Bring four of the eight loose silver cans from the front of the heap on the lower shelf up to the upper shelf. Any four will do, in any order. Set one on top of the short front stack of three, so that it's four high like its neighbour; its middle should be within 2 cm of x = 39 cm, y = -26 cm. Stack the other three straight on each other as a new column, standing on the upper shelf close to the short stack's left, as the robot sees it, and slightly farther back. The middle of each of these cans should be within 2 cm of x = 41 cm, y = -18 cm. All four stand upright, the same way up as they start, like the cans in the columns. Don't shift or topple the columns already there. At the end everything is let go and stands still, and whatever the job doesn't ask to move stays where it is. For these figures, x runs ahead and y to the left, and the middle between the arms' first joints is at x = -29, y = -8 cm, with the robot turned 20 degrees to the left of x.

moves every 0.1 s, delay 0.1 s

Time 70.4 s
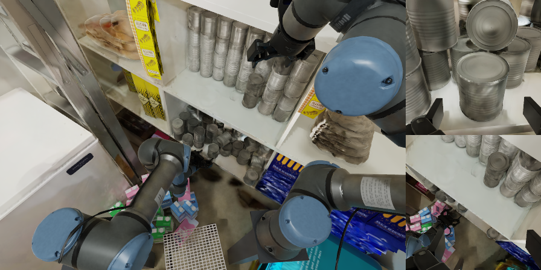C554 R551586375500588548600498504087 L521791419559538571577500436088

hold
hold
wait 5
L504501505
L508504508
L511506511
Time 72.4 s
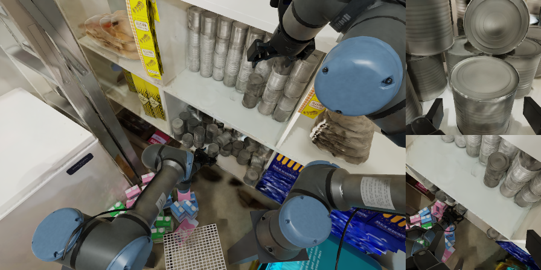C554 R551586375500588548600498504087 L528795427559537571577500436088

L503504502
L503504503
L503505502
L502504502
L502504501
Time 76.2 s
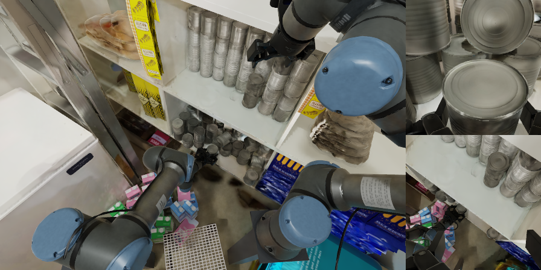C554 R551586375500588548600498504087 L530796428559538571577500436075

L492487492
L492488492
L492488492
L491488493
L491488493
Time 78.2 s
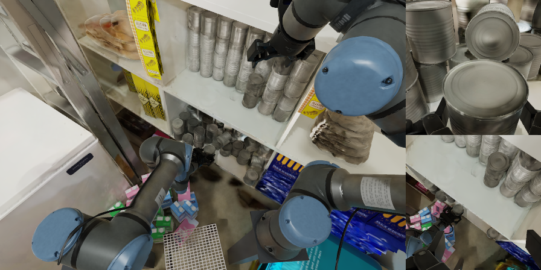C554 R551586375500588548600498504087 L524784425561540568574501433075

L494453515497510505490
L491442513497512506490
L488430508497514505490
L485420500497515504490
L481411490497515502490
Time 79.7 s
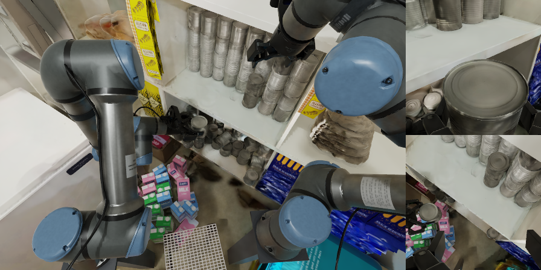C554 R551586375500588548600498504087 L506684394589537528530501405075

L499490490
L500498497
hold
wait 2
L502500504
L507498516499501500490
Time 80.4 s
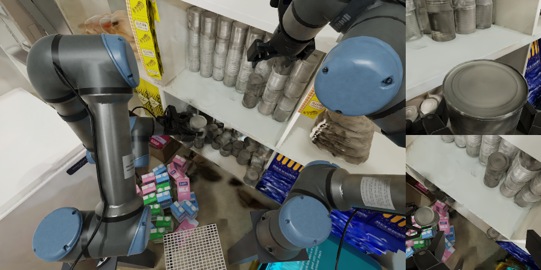C554 R551586375500588548600498504087 L506681393589536528530500405075

L516493534499503501490
L526485550500504501490
L537473561500504501490
L547460566500503501490
L557444566500504501490
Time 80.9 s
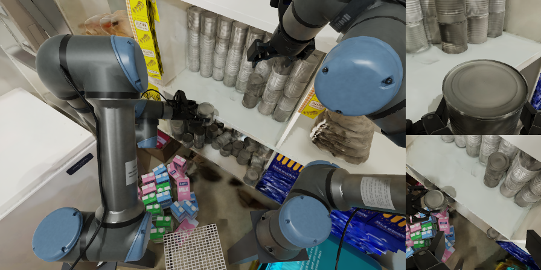C554 R551586375500588548600498504087 L521670417590537523525500403075

L564432561500504501490
L567423551500504501490
L566420539
L559424526500503500490
L546438515
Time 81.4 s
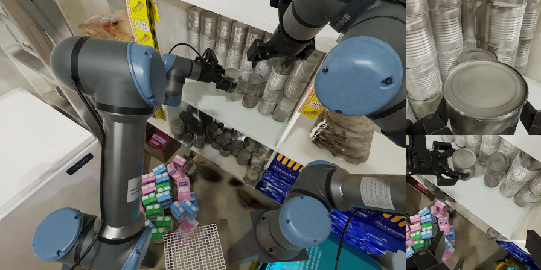C554 R551586375500588548600498504087 L550637435591538519520500402075

L529459507
L513481502
L504494501
hold
hold
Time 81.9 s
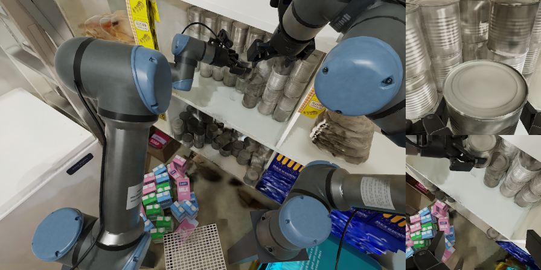C554 R551586375500588548600498504087 L555630437591538518520500402075

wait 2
L506500501
L511502502
L515504503
L515506503
L515506503
L514506503
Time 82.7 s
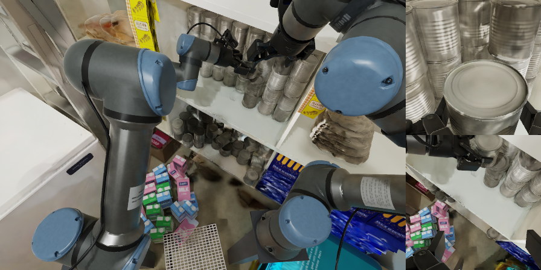C554 R551586375500588548600498504087 L562631438591538518520500402075

L509504502
L508504502
L508504502
L510505502
L509505501
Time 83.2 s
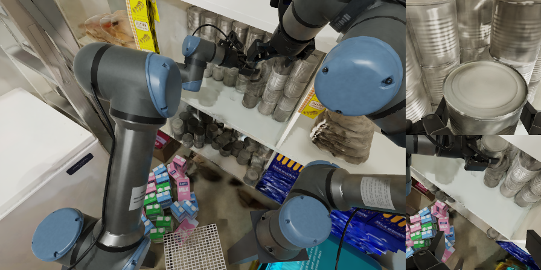C554 R551586375500588548600498504087 L566633438591538518520500402075

L508505501
L507505502
L506504502
L506504501
L505504501
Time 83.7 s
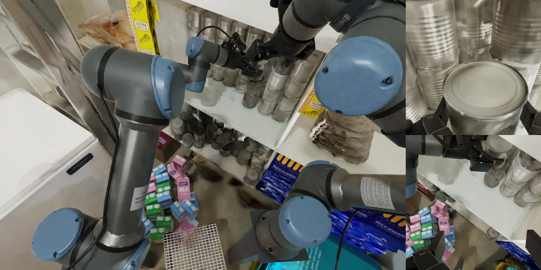C554 R551586375500588548600498504087 L568634439591538518520500402075

L505505501
L504505501
L504504501
L503503501
L502503501
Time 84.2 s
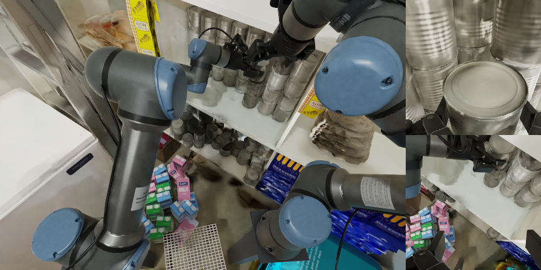C554 R551586375500588548600498504087 L570636439591538518520500402075

L502504500
L502503501
L502503501
L502503501
L502504500
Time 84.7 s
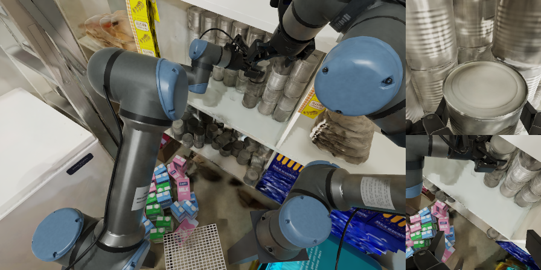C554 R551586375500588548600498504087 L571637439591538518520500402075

L502504500
L502504500
L502503501
L502503501
L502503501
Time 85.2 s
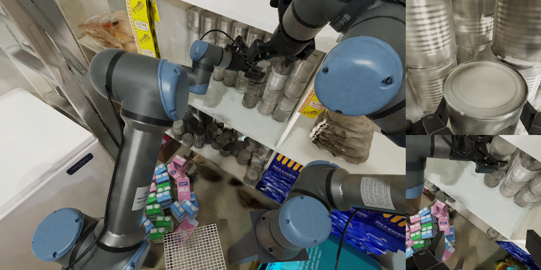C554 R551586375500588548600498504087 L572638440591538518520500402075

L502504500
L501503500
L500502500
hold
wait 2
L500501500500500500514
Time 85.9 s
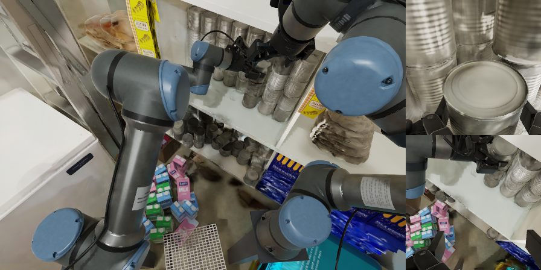C554 R551586375500588548600498504087 L572638440591538518520500402075

L500501500500500500513
L495498499500500500513
L490496498500500500510
L486493497
L487492497
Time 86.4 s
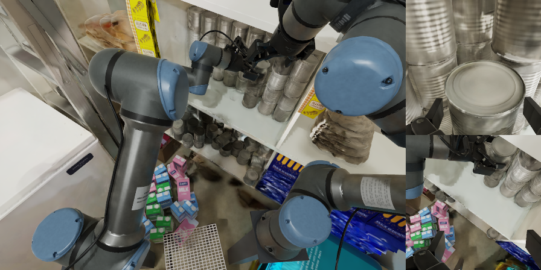C554 R551586375500588548600498504087 L570637439591538518519500402088

L487491497
L487491497
L487491498
L487491498
L487490498
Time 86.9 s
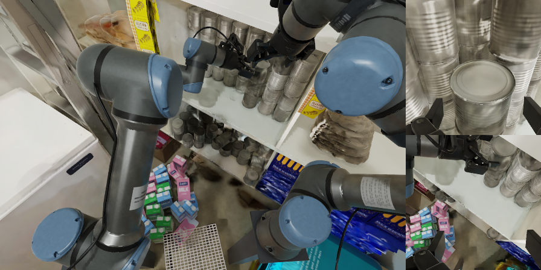C554 R551586375500588548600498504087 L564634438591538518519500402088

L488490497
L488490497
L488490497
L488489497
L488489497
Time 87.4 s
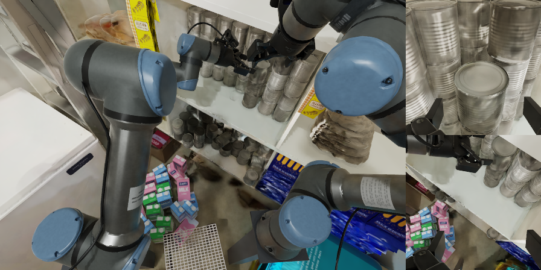C554 R551586375500588548600498504087 L559629437591538518519500402088

L488490498
L488490498
L493493498
L497496499
hold
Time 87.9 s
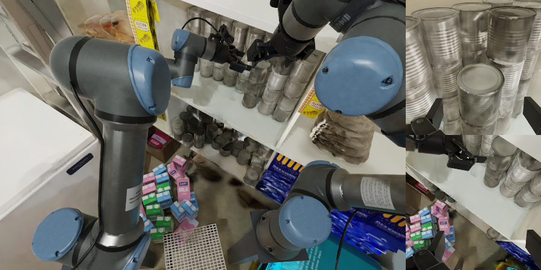C554 R551586375500588548600498504087 L555626436591538518519500402088

hold
hold
hold
hold
hold
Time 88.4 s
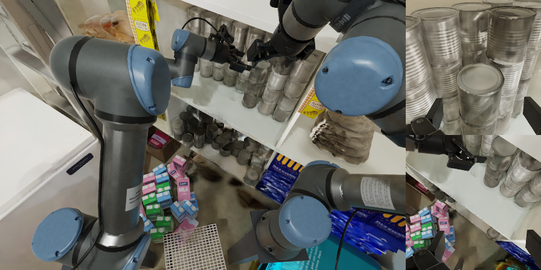C554 R551586375500588548600498504087 L555626436591538518519500402088

hold
hold
hold
hold
hold
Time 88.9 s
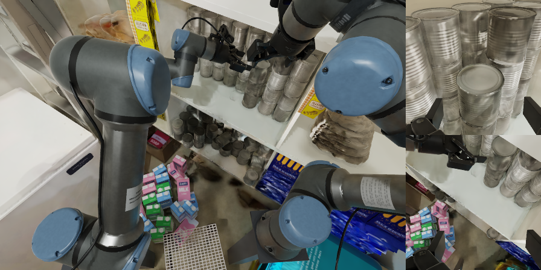C554 R551586375500588548600498504087 L555626436591538518519500402088

hold
hold
hold
hold
hold
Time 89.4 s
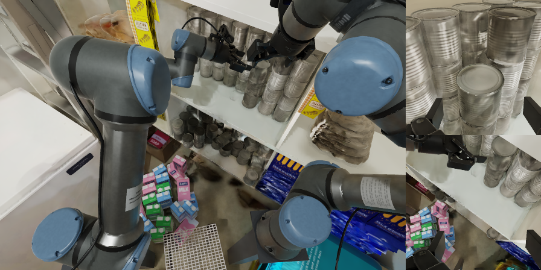C554 R551586375500588548600498504087 L555626436591538518519500402088

done
